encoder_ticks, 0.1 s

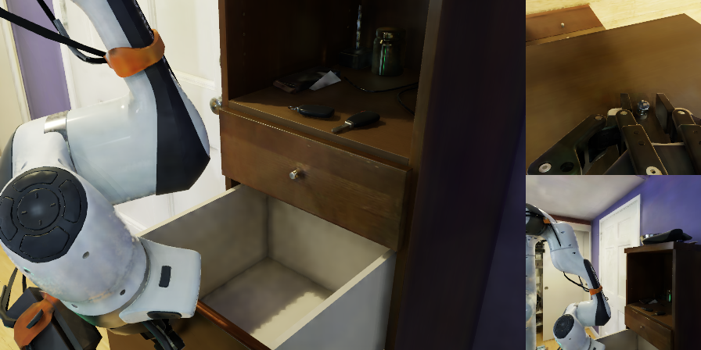R joints 3 -2 -30 -169 96 150 -116, 295 -83 29, 45 35 -83, -5 93 36, 28. Camera 28 -562 512, 61 65 -45, 73 -69 0
2079,2028,1705,122,3137,3753,723,28

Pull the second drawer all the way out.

2081,2029,1705,125,3129,3749,735,28
